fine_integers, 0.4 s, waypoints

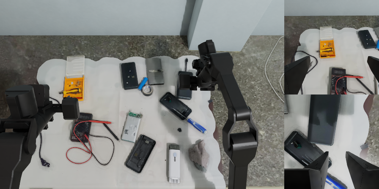R 486 -220 104, 14 5 -99, 0 -100 -5, 26. L 350 284 293, 77 1 -63, 0 -100 -1, 86. Camera 44 8 924, 45 0 -89, 0 -100 0
48570,-21970,10388,-30834,118,-2198,2600,35005,28377,29325,-28315,96,-13386,8580

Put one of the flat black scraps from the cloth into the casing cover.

48662,-24802,7508,-30134,6788,-1264,2689,35006,28375,29334,-28313,102,-13390,8600
